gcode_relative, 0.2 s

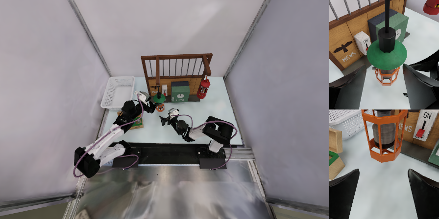R 257 24 148, 82 57 1, 57 -82 -1, 84. L 282 102 282, 75 -65 -8, -66 -75 -1, 65. Camera -180 7 961, 50 2 -86, 1 -100 -2

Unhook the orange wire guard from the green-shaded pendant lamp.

T1 G91 G1 X0.0 Y0.0 Z0.0 A0.0 B0.0 C0.0 S84.3
T2 G91 G1 X0.7 Y0.7 Z-0.4 A0.1 B0.0 C0.1 S65.3
